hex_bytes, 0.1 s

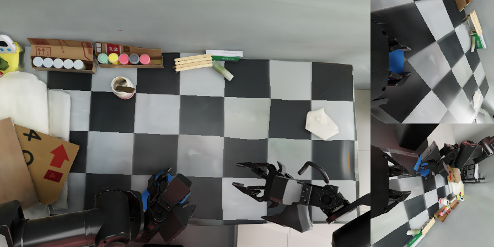R 169 694 -86, -73 66 18, 24 0 97, 40. L 8 850 -115, 34 84 42, 78 0 -63, 65. Camera 862, 4 100 7, 100 -4 0

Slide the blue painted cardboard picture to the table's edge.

8068018068008008009D47B77F67D28107F47F7627
